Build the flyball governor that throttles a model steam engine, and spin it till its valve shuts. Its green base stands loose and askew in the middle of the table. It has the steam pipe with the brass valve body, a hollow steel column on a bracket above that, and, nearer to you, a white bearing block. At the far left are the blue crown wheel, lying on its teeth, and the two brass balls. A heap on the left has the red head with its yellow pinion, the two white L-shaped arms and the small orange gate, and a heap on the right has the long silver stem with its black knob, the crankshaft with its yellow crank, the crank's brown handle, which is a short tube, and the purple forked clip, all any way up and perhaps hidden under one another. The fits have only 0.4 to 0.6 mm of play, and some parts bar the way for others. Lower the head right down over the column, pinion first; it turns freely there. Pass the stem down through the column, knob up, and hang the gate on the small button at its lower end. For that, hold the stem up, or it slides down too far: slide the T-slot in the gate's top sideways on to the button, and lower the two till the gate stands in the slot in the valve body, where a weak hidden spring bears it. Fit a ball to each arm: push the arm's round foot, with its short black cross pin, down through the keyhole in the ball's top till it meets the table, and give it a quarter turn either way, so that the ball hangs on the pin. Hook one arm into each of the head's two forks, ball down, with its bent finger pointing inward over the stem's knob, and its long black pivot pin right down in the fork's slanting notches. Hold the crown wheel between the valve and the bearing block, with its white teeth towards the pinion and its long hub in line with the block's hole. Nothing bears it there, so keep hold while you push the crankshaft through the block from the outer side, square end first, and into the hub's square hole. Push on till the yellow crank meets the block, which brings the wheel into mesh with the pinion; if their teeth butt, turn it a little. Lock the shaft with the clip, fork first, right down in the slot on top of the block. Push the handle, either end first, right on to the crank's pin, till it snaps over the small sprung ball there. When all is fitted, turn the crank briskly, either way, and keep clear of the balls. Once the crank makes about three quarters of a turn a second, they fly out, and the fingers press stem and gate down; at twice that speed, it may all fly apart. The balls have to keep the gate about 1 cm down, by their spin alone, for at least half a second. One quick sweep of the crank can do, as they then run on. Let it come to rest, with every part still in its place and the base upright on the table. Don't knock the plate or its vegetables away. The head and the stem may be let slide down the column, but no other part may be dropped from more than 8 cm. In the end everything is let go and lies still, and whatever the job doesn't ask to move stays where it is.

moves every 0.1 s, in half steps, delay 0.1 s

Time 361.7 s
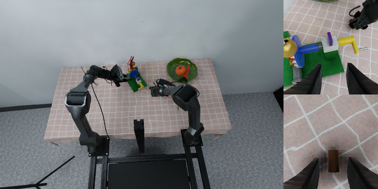C562 R533751387522586545589501455036 L473714393574564522528500404029

R500500500500500500464
R500500500500502500464
R500500500500500500479
R500500500500500500488
R500500500500500500488
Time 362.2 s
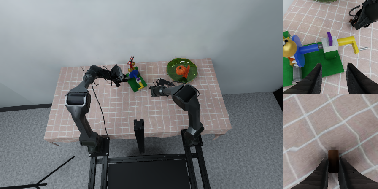C562 R533751387522586545589501455013 L473714393574564522528500404029

R500500500500500500488
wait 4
R496486496
R493472491
R493452491
R494432494
R494422496
R494420494
R496444494
